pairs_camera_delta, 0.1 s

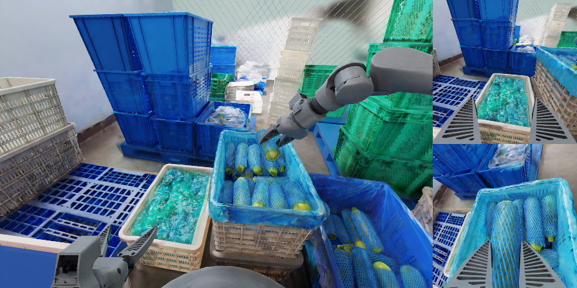R 208 -2 693, -32 43 84, 93 29 20, 56. L -235 240 486, 1 -15 99, 100 -1 -1, 118. Base. Camera 995, 0 -86 -51

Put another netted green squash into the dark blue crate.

R: position x=+24 y=+3 z=-2 rotation rx=-0.3 ry=+0.8 rz=-2.6 grip=-11 | base forward=+0 left=+0 turn_left=+0.0
